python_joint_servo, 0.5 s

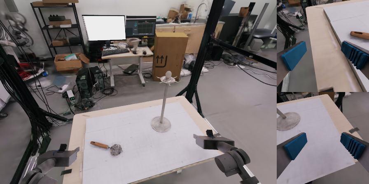R joints 113 -87 73 77 -6 -54 -158, 512 -381 97, 73 -1 -68, -3 -100 -3, 74. L joints -77 -88 105 -102 19 44 -23, 460 385 45, 74 2 -67, 1 -100 -2, 74. Torso joints 83. Base. Camera 56 1 773, 80 -1 -61, 0 -100 1
right.servo_j([1.974, -1.526, 1.281, 1.352, -0.103, -0.941, -2.754])
right.gripper.move(0.074)
left.servo_j([-1.347, -1.532, 1.831, -1.778, 0.326, 0.765, -0.397])
left.gripper.move(0.074)
torso.move(0.083)
base.move(0.000, 0.000, 0.000)

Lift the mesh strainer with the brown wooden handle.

base.move(0.021, 0.014, -0.018)
